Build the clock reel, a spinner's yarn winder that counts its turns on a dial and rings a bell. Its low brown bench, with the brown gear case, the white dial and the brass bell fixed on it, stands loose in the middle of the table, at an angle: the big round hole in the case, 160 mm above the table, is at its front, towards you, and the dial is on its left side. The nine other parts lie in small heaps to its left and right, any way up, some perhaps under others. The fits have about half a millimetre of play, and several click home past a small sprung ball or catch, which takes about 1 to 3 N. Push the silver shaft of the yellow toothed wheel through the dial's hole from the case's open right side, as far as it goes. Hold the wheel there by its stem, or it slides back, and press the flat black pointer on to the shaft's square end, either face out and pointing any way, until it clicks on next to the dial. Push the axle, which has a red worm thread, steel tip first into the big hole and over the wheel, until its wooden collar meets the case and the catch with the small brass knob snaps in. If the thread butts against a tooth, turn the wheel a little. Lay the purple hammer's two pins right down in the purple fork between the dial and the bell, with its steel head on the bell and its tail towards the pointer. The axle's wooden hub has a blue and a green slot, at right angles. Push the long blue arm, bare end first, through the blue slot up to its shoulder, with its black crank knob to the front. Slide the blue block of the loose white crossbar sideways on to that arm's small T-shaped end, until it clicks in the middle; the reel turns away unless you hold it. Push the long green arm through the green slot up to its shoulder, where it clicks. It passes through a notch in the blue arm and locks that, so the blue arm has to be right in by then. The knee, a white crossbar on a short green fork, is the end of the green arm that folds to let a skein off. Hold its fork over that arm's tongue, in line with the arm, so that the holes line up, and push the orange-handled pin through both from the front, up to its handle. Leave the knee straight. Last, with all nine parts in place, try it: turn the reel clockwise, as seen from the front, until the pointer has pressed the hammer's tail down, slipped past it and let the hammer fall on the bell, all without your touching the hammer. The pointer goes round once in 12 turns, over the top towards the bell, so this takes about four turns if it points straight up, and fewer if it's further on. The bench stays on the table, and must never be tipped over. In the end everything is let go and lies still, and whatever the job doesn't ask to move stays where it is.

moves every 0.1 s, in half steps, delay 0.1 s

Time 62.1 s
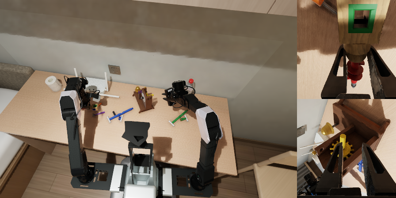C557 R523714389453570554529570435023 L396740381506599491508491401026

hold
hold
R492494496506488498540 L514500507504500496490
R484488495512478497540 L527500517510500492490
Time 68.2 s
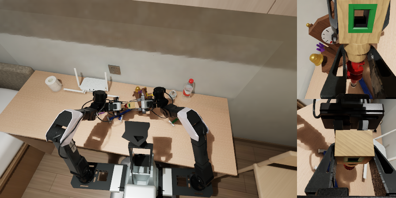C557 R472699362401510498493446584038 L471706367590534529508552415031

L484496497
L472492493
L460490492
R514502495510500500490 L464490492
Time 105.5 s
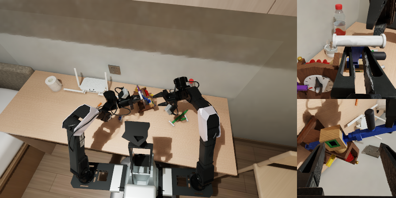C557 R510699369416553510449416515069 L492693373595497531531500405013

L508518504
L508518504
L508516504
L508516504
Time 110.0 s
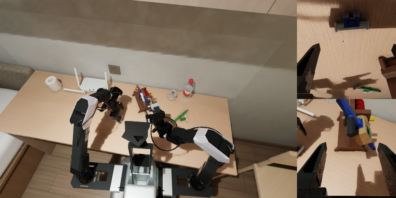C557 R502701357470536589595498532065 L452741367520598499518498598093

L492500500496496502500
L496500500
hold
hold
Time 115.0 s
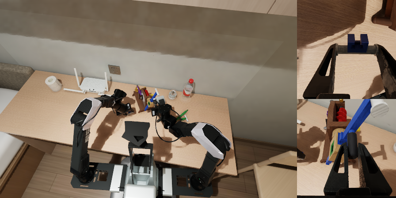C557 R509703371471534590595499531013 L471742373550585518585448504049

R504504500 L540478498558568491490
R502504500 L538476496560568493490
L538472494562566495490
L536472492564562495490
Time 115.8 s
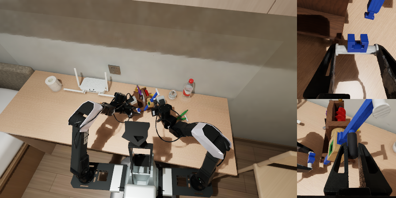C557 R510703371471534590595498531013 L484735373574562525539490409049

L522492495522516497490
L514500497508506498490
L508500498
L504502498
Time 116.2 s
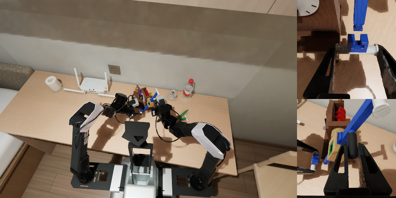C557 R510703371471534590595498531013 L487734372577558526533499406049

hold
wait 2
L510502500500502496490
L518506499500502494490
L514508499
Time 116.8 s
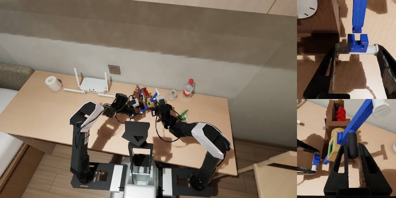C557 R510703371471534590595498531013 L489734373578556526532499405049

L506508498
hold
hold
hold
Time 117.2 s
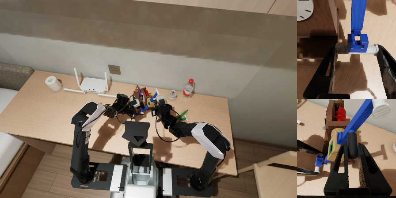C557 R510703371471534590595498531013 L489735372579556525532499405049

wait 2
L500502502500498500490
L506502504
L510504506
L510506506
L510506506
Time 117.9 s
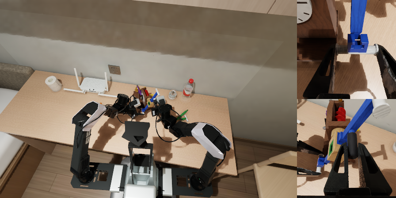C557 R510703371471534590595498531013 L491735373579556525532498405049

L510506506
L512508505
L510508504
R504502502 L508506502
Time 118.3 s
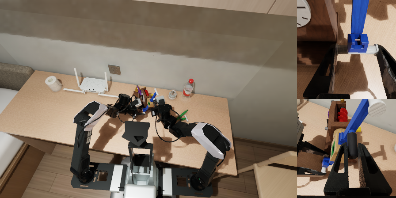C557 R509703371470533589595499532013 L492736373579556525532498405049

R506502502 L506504502
R506504502 L504502500
hold
hold
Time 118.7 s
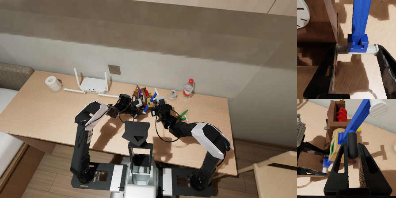C557 R509703371470533589595499532013 L493737374578557526532498405049

L506502502502500494490
L510504502504498490490
L508504500504500492490
L504502498
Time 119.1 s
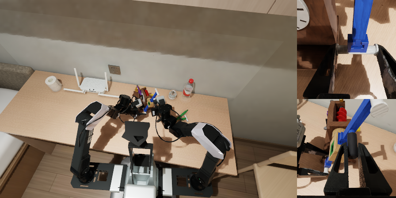C557 R509703371470533589595499532013 L494737374580553528533499406049

hold
hold
hold
L496496498498500506490
L492492498497500512490
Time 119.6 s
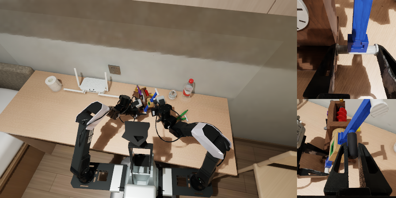C557 R509703371470533589595499532013 L494737374580553527533498406049

L490488496497500516490
L488490497498500510490
L488494495498500502490
L490496498
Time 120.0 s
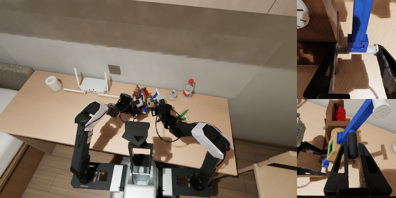C557 R510703371471534590595498531013 L492736374576559526533499406049

L492496500
L496498500
L496498500
L496498500
L496498500
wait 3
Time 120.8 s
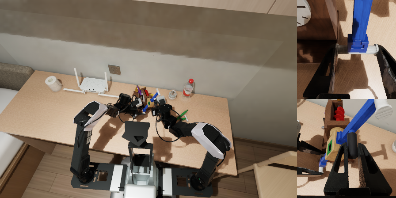C557 R510703371472534590595498531013 L492736373577559526533499406049

hold
L498496498498502506490
L496492496497502512490
L496496498496500510490
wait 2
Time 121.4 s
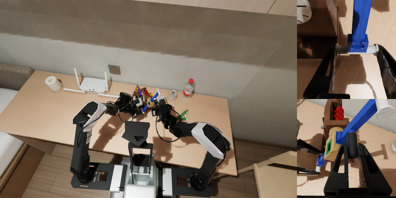C557 R510704371472534590595498530012 L491735373573563524533498405049

hold
hold
L502500500500500500523
L500500498500500500523
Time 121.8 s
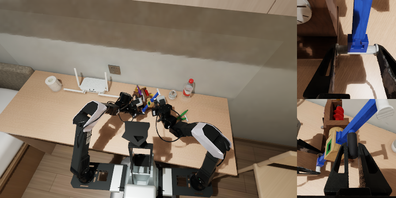C557 R510704371472534590595498530012 L491735373573564524533498405052

L500500500500500500519
hold
L492494498
L488490497
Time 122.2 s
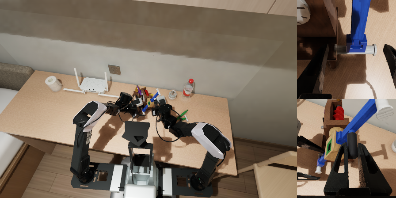C557 R510704371472534590595498530012 L491735373573564524532499405071

L479482487500496500500
L471480477500494502500
L468492449504484506500
L469504425506474508500
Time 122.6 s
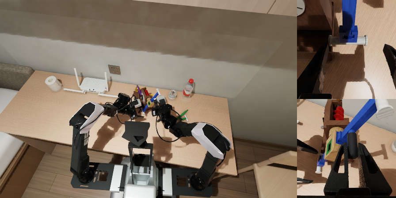C557 R510704371472534590595498530012 L486734369570566529538500408071

L494512404518486505500
L518510403530498503500
L564508415544524498500
L603506425554546498500
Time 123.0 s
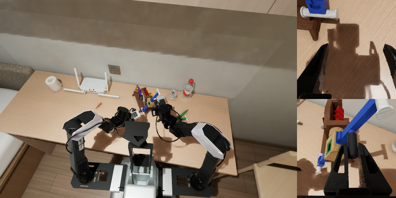C557 R510704371472534590595498530012 L489735352568559544540521411071

L621512434556548497500
L621526432552544500500
L620540460522522497500
L618550491496500492500
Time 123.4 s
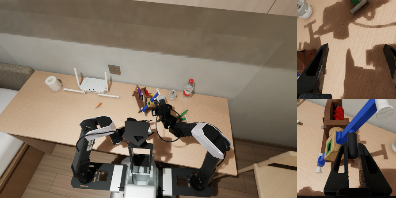C557 R510704371472534590595498530013 L512735343581541541518550415071

L620550537469474485500
L617558561447458484500
L609552567445454482500
L597546564451452480500
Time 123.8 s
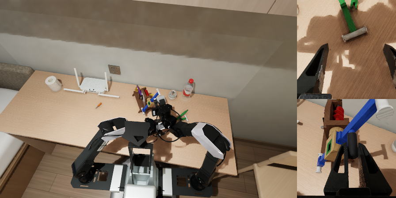C557 R510704371472534590595498530012 L534740353575543550547519414071

L568540543465464486500
L545526528479478489500
L519522511490490496500
L508516504
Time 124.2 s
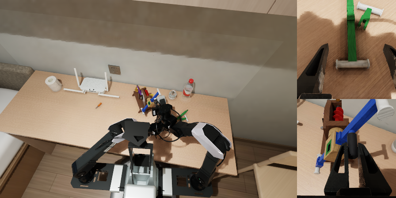C557 R511703371472534590595498530012 L544743360570545555563499422071

L500512500
L500508500
L498506500
L498506500
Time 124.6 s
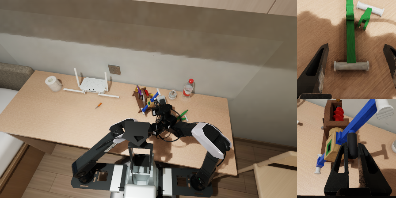C557 R510703371472534590595498530012 L544745360569546555563499422071

L500506500
hold
hold
hold
hold
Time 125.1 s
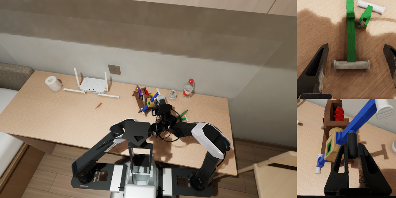C557 R510703371472534590595498530012 L544746360569547555563499422071

hold
L505512518500496502466
L512524536500494504466
L516532535498496504479
L513536531
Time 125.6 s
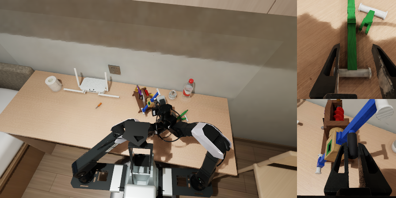C557 R510703371472534590595498530012 L547747363568547557564500423038

L513530521
L513524515
L512518505
L512514501
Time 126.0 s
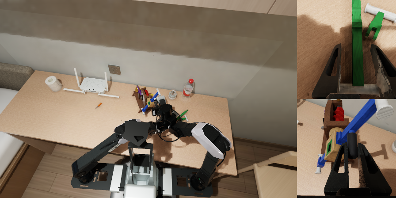C557 R510703371472534590595498530012 L550751366567548557565500424038

L506508500
L502506500
hold
hold
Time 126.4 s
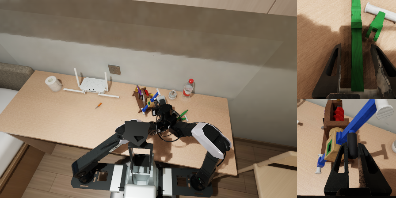C557 R510703371472534590595498530012 L550752367567548557565500424038

hold
hold
L500500500500502500463
L500500500500502500463
L500500500500500500478
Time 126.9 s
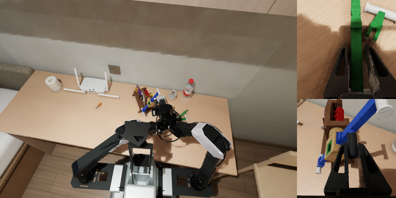C557 R510703371472534590595498530012 L550752366567548557565500424018

L500498500500500500489
L500500500500500500489
L500500500500500500489
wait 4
R494496498 L498494500
R488494497 L496488500
R482492495500500502490 L484480491
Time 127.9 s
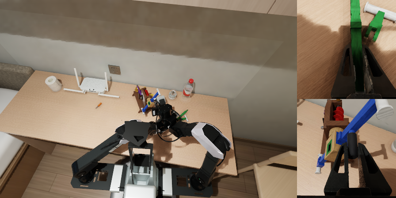C557 R510703371473534590595498530012 L550752366567548556565500424013

R480492493 L469472485
R488494497 L443468475
R496498498 L424466467
L402468468498508494490
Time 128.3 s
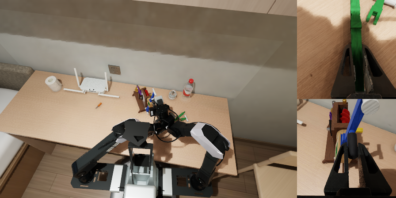C557 R507702370472534590595498531012 L542751362566550555564500423013

L391470473494514492490
L371474480487516489490
L365474476485518485490
L367458474489518488490
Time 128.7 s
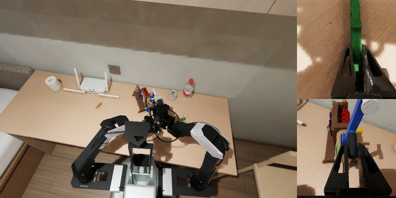C557 R507702370472534590595498531012 L518750353577551540552488415013

L376442470494516490490
L401406474502512494490
L415382482510510500490
L423360481518510501490
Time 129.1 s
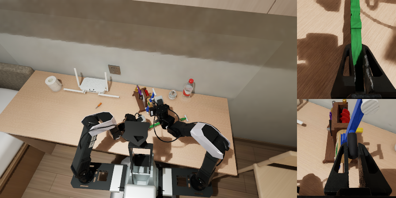C557 R507702370472534590595498531012 L498740346580553528541485410013

L423350477522510503490
L416358464522510505490
L412362454522510505490
L418380464520508505490
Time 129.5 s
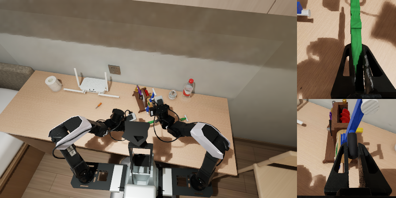C557 R507702370472534590595498531012 L484722340578557526535496406013

L427396481516506505490
L449422532508502508490
L469444575501498512490
L479472613493494514490
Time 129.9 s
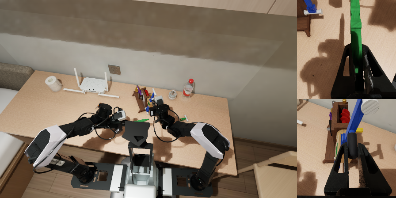C557 R507702370472534590595498530012 L472704342575561527529506405013

L484496627487494515490
L491514609487494513490
L498522582488494509490
L506522544490498504490
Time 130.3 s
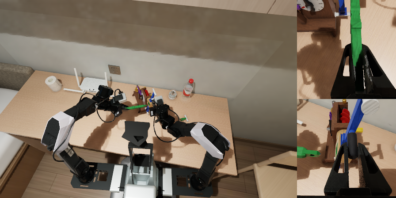C557 R507702370472534590595498530012 L470702361569568524531502405013

L509514522
L506508508
L504502502
hold
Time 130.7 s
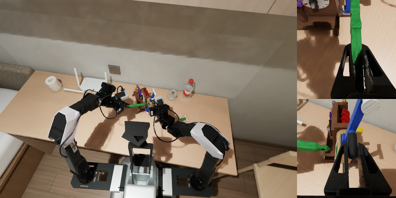C557 R507702370472534590595498530012 L471704364568569523532500405013

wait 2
L504502502
L508508502500500496490
L510512502
L510514500498500496490
L510508504
